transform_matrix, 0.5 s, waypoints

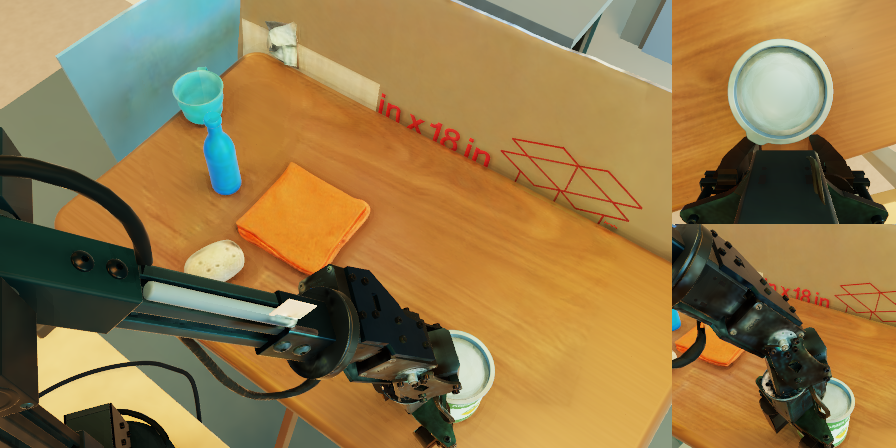R 193 -128 38, 16 -6 -98, -30 -95 1, 39. Camera 16 -184 564, 45 34 -83, 60 -80 0
matrix: 0.940 -0.299 0.162 0.193 -0.293 -0.954 -0.059 -0.128 0.173 0.008 -0.985 0.038; gripper: 0.039

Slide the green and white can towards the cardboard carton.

matrix: 0.942 -0.290 0.169 0.279 -0.283 -0.957 -0.061 -0.151 0.179 0.010 -0.984 0.033; gripper: 0.038
